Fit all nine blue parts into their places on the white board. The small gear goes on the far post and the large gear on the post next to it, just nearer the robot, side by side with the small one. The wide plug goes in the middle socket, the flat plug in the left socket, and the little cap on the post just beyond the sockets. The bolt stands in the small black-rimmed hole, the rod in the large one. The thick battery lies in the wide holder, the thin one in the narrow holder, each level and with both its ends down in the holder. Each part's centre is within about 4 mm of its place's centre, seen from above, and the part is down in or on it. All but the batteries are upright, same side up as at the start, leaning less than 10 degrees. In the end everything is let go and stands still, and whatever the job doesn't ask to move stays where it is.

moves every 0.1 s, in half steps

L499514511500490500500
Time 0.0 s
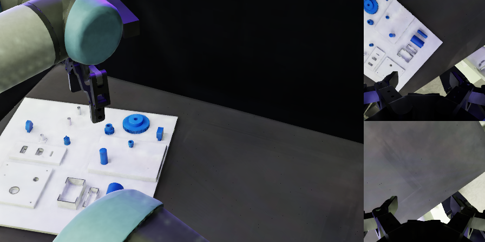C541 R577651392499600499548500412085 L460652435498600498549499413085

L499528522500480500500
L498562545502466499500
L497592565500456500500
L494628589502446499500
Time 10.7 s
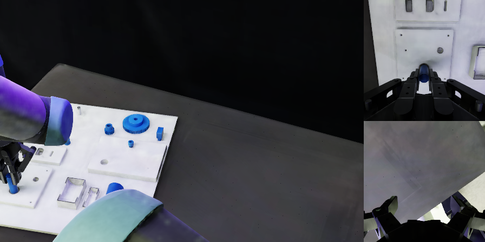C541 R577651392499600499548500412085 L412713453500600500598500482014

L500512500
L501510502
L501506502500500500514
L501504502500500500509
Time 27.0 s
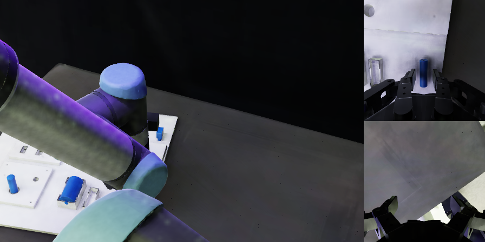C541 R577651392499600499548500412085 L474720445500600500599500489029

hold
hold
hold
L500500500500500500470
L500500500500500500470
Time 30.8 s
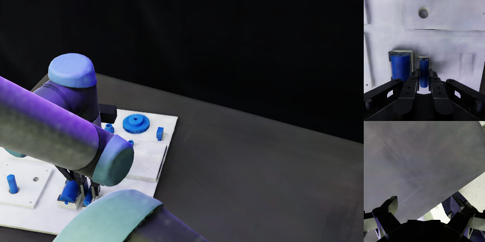C541 R577651392499600499548500412085 L452717448500600500598500482013

L500510500
L500510500
L500508500
L500506500
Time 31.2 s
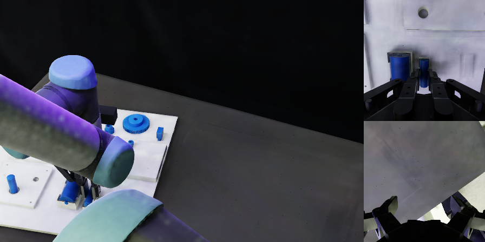C541 R577651392499600499548500412085 L453718448500600500598500482013

L500504500
hold
hold
hold
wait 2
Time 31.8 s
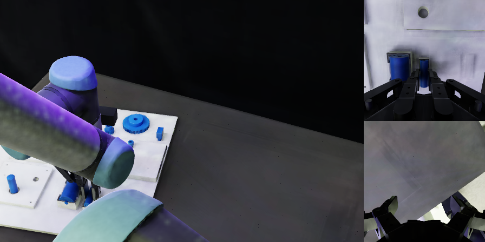C541 R577651392499600499548500412085 L453719448500600500598500482013

L499500498500500500514
L500500500500500500506
L500498500500500500506
L500496500500500500506
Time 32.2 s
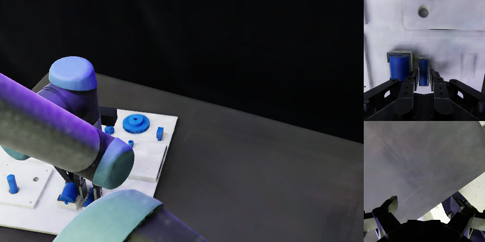C541 R577651392499600499548500412085 L452719448500600500598500482020

L506482513
L512468523
L529452560502500499509
L544442593502500499509
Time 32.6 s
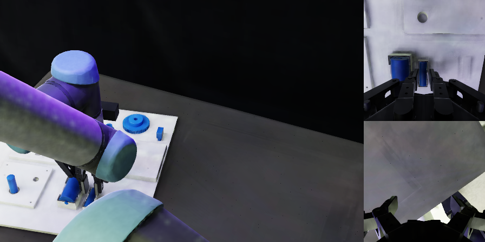C541 R577651392499600499548500412085 L454716450499600499598500482019

L565450636502500499509
L581464669500500500508
L583480677
L581492675
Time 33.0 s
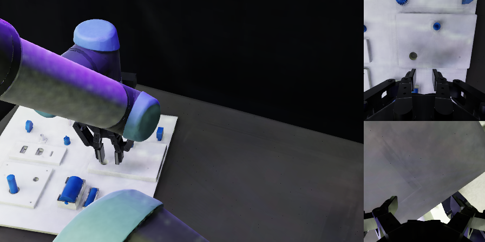C541 R577651392499600499548500412085 L462711468500600500598500482027

L565504643
L551514612
L533514573
L521510544
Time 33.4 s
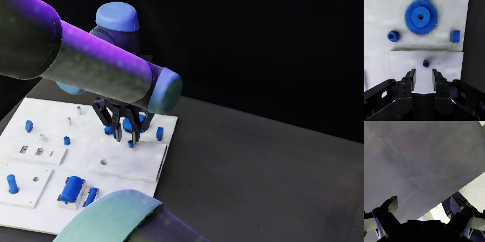C541 R577651392499600499548500412085 L469712483500600500598500482027

L512506523
L506502513
L503500508
L501500504
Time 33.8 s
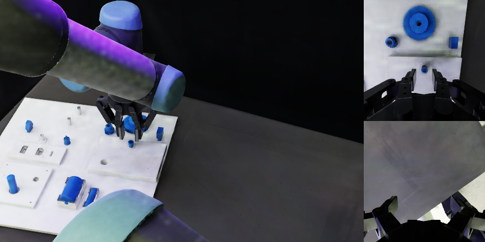C541 R577651392499600499548500412085 L470713485500600500598500482027

hold
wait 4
L500512500
L500526500
L500534500
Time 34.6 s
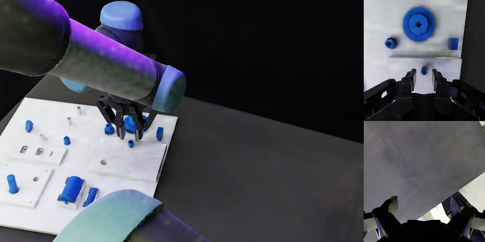C541 R577651392499600499548500412085 L470714485500600500598500482027

L499540498
L499532498
L499522496
L499514496
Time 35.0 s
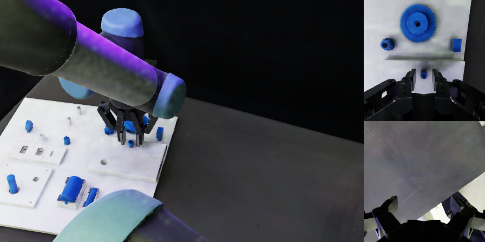C541 R577651392499600499548500412085 L470717485500600500598500482027

L499508496
L499506496
L499504498
hold
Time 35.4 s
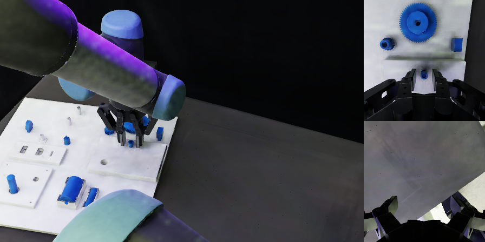C541 R577651392499600499548500412085 L470718485500600500598500482027

hold
hold
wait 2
L500500500502500499472
L500498500502500499472
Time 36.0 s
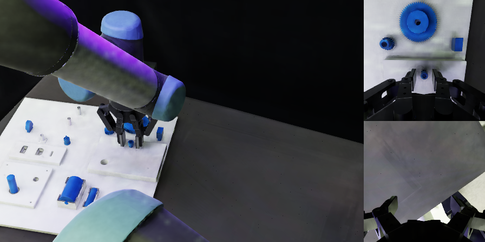C541 R577651392499600499548500412085 L470718485500600500598500482027

L500498500502500499472
hold
L500498500500500500487
L500498500500500500489
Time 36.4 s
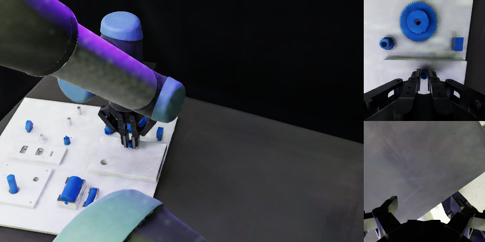C541 R577651392499600499548500412085 L470718485500600500598500482011

L500498500500500500489
L500498500500500500489
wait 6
L503496501
L503492501
L503478501
L501466504
L501460504
L501458504
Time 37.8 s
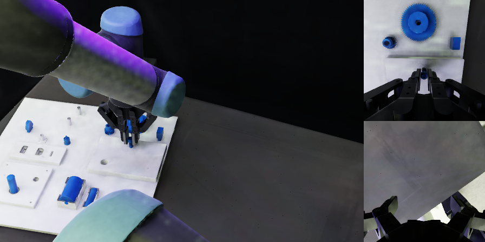C541 R577651392499600499548500412085 L470715485500600500598500482011

L494468500
L488478496
L458486481
L427492466
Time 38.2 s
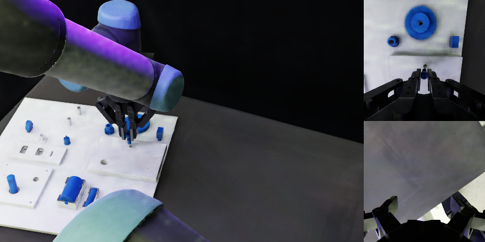C541 R577651392499600499548500412085 L468712484500600500598500482011

L381496441
L343498422
L312500407
L294500397
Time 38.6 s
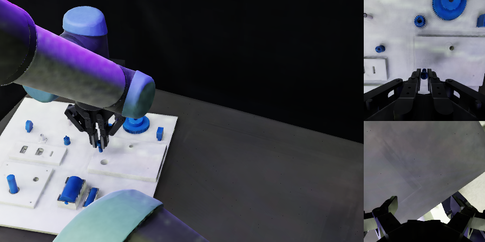C541 R577651392499600499548500412085 L451711476500600500598500482011

L301506399
L314510405
L353518423
L387522441
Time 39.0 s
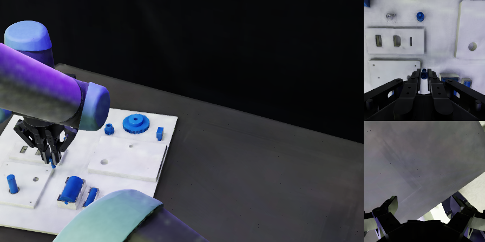C541 R577651392499600499548500412085 L429712465500600500598500482011

L428518461
L456514477
L477508487
L489506493
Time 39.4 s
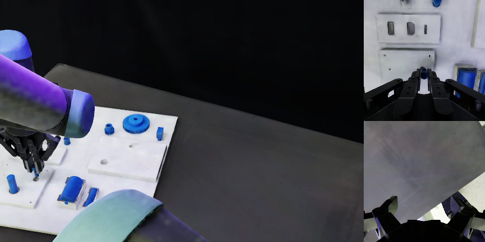C541 R577651392499600499548500412085 L423714461500600500598500482011

L494504496
L497502499
hold
hold
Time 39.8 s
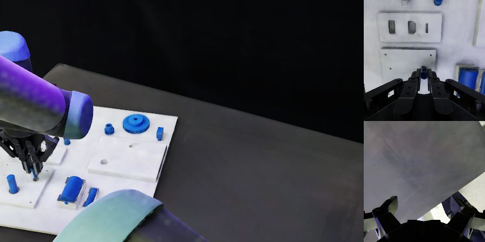C541 R577651392499600499548500412085 L422714461500600500598500482011

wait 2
L499502498
L499504496
L499508496
L499510498
L499510498
L500510500
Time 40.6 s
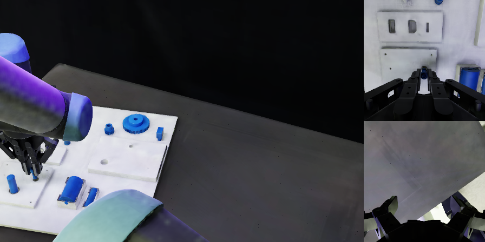C541 R577651392499600499548500412085 L422715461500600500598500482011

L500510500
L500510500
L500510500
L500510500
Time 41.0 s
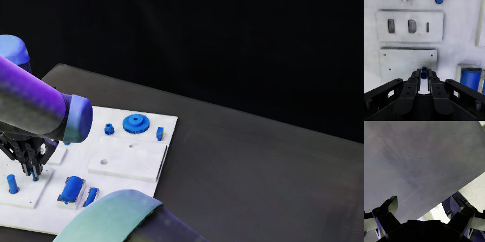C541 R577651392499600499548500412085 L422716461500600500598500482011

L500508500
L502506499
L501504497
L501504497
L501504497
L501504497
L501504497
L501504497
L501504497
L501504497
L501504497
L501504497
L501504497
L500500500
L500494500
L501490502
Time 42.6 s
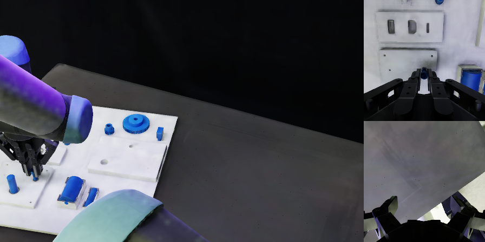C541 R577651392499600499548500412085 L422716461500600501598500482011

L501488502
L503482501
L504478501
L506476500
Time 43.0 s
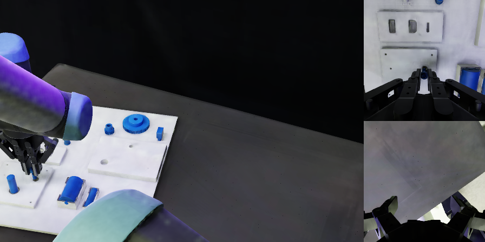C541 R577651392499600499548500412085 L422715461500600500598500482011

L509476501
L507484502
L507490502
L503500503
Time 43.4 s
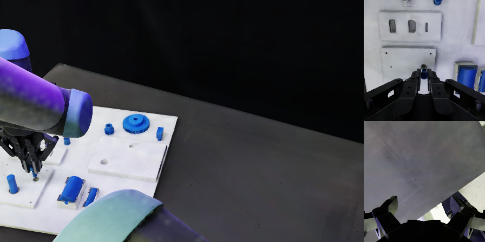C541 R577651392499600499548500412085 L422713460500600500598500482011

L501506504
L499508504
L499510504
L499510503
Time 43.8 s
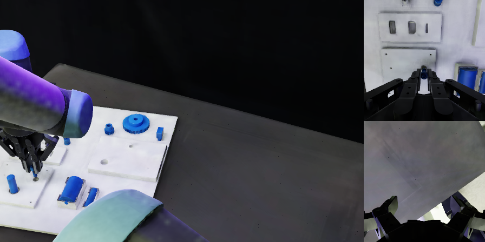C541 R577651392499600499548500412085 L422713461500600500598500482011

L500508500
L500504500
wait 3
L499504498
L499506496
L499508496
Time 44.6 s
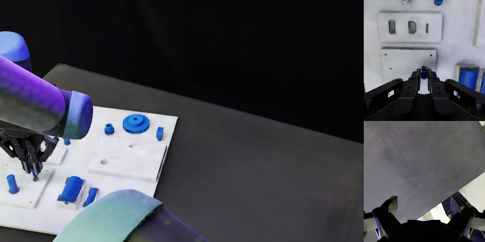C541 R577651392499600499548500412085 L422714461500600500598500482011

L499510498
L499510498
L500510500
L500508500
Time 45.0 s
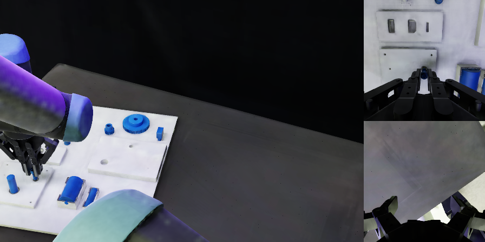C541 R577651392499600499548500412085 L422715461500600500598500482011

L500508500
L500508500
L500508500
L500506500
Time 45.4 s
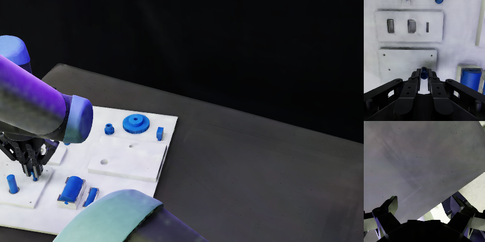C541 R577651392499600499548500412085 L422716461500600500598500482011

L500504500
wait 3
L500506500
L500510500
L500512500
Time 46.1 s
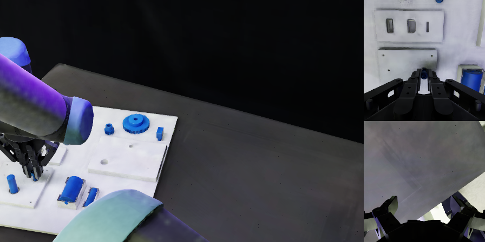C541 R577651392499600499548500412085 L422717461500600500598500482011

L500510500
L500508500498500501514
L500504500498500501509
L500500500498500501509
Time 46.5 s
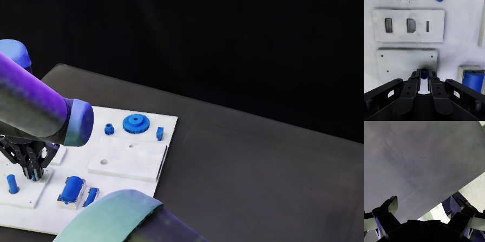C541 R577651392499600499548500412085 L422718461500600500598500482015

L500498500498500501509
L501482502
L501468502
L501456504
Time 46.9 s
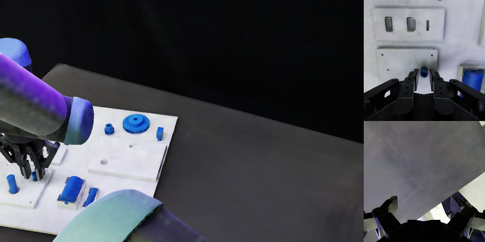C541 R577651392499600499548500412085 L422717460499600499598500482020

L501446504
L512456511
L525466517
L561478536502500499508
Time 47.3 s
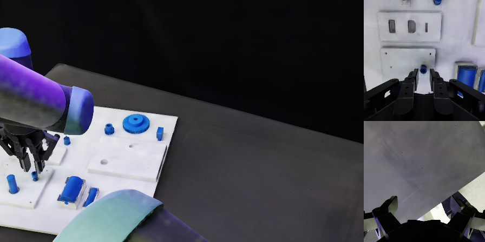C541 R577651392499600499548500412085 L423713461499600498598500482020

L592486553502500499508
L636490576502500499508
L671494594502500499508
L697496606
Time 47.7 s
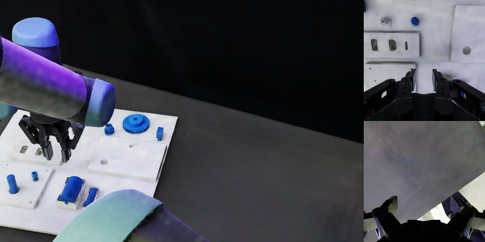C541 R577651392499600499548500412085 L437711469500600499598500482028

L712496614
L720496618502498499500
L724498618
L708500609
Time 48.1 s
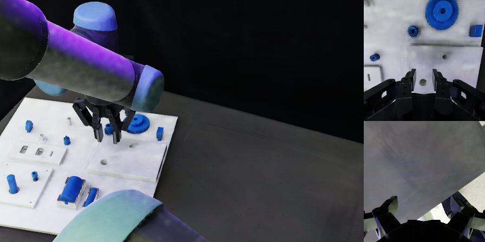C541 R577651392499600499548500412085 L462711483500600499598500483028

L692502599
L651508578
L617512559
L577512539
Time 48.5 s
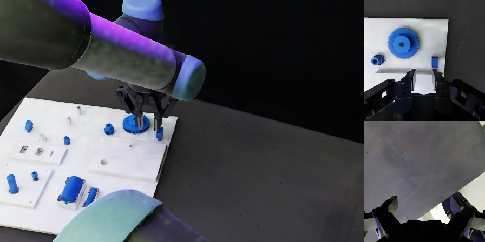C541 R577651392499600499548500412085 L481712493500600500599500483028

L546508524
L525504513
L515500508
L510498503
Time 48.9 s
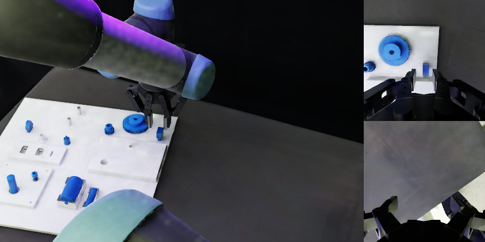C541 R577651392499600499548500412085 L485713495500600500599500483028

L505498503
hold
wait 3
L497512499
L500524500500498500500
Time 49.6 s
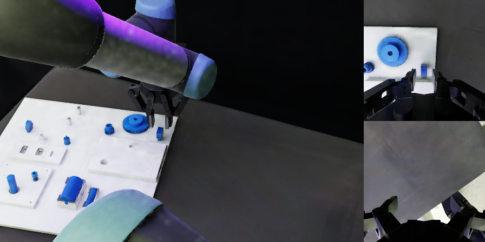C541 R577651392499600499548500412085 L486713495500600500599500483028

L500534500
L499538498
L499532498
L497522499
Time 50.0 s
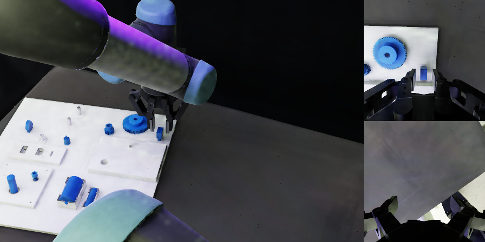C541 R577651392499600499548500412085 L486717496500600500599500484028

L497514499
L497508499
L497506497
L497506497
L497504497
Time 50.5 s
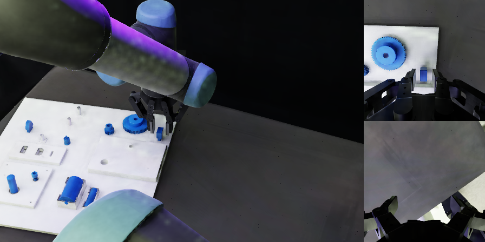C541 R577651392499600499548500412085 L486718495500600500599500484028

L497504499
hold
hold
hold
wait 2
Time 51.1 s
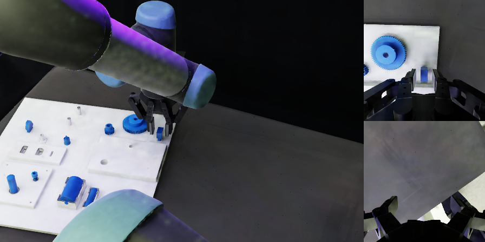C541 R577651392499600499548500412085 L486719495500600500599500484028

L500498500500500500472
L500498500500500500472
L500498500500500500472
hold
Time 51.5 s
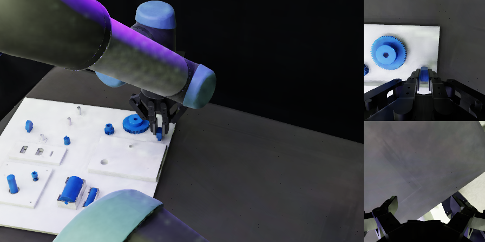C541 R577651392499600499548500412085 L486719495500600500599500484012

L500498500500500500486
L500498500500500500489
L500498500500500500489
L502498499500500500489
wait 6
L494484500
L487470498
L455452492
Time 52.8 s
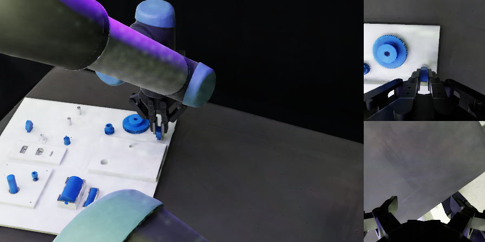C541 R577651392499600499548500412085 L485717495500600500599500484011

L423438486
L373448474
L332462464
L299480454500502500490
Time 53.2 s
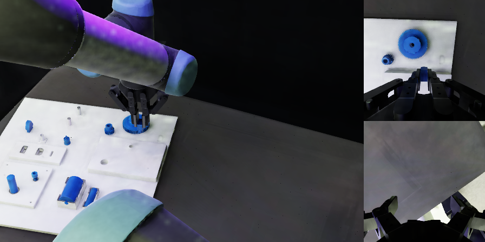C541 R577651392499600499548500412085 L472710493500600500599500484011

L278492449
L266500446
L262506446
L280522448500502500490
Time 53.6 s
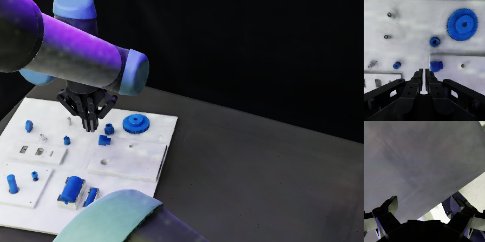C541 R577651392499600499548500412085 L445710487500600500599500483003

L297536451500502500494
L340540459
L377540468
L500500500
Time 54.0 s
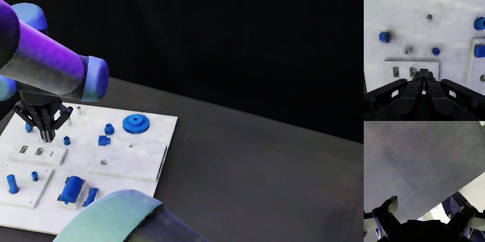C541 R577651392499600499548500412085 L425713483500600501598500483001

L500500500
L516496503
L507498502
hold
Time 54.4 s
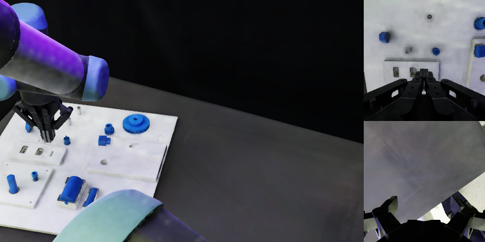C541 R577651392499600499548500412085 L426713483500600500598500483001

hold
hold
L504486501502502499534
L507470502501504497534
L518464504508516491534
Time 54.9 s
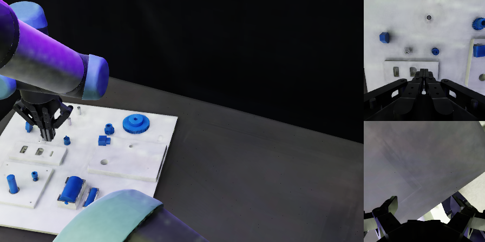C541 R577651392499600499548500412085 L427711483500600501598500482008

L529462505512528485534
L539472508518544479520
L543482509523556473506
L545490508527568468500
